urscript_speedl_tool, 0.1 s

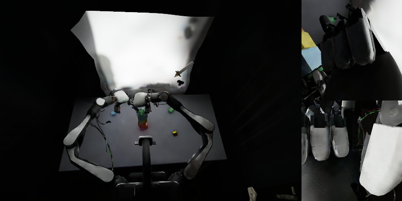R -60 1026 549, -18 84 -52, 94 0 -33, 40, tips 39 106 70, 43 40 76, 26 76 4, 40 74 -8, 53 73 -26. L -199 1102 621, 41 82 -39, 69 0 72, 79, tips 32 -127 73, 33 -23 77, 20 -73 12, 33 -72 -2, 47 -71 -15. Camera 1283, 0 85 53, 100 0 0

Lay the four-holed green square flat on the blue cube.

speedl(in_tool([0.026, 0.007, -0.010, 0.00, 0.00, 0.00]), a=5) # right
rq_move(255) # right
set_thumb([0.000, 0.000, 0.000]) # right
set_index([0.000, 0.000, 0.000]) # right
set_middle([0.000, 0.000, 0.000]) # right
set_ring([0.000, 0.000, 0.000]) # right
set_little([0.000, 0.000, 0.000]) # right
speedl(in_tool([0.000, 0.000, 0.000, 0.00, 0.00, 0.00]), a=5) # left
rq_move(46) # left
set_thumb([0.000, 0.000, 0.000]) # left
set_index([0.000, 0.000, 0.000]) # left
set_middle([0.000, 0.000, 0.000]) # left
set_ring([0.000, 0.000, 0.000]) # left
set_little([0.000, 0.000, 0.000]) # left
